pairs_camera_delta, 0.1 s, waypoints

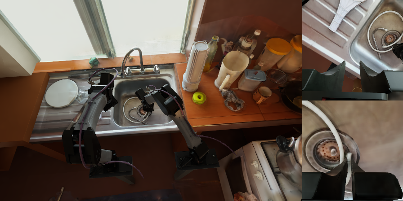R -14 73 1205, 9 13 99, 99 9 -10, 7. L -234 35 898, -28 16 95, 78 -54 32, 30. Camera 1085, -2 -52 -86

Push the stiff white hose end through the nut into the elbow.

R: position x=-2 y=-6 z=-8 grip=-7 | L: position x=+0 y=+0 z=+0 rotation rx=+0.1 ry=+0.2 rz=+0.0 grip=+1
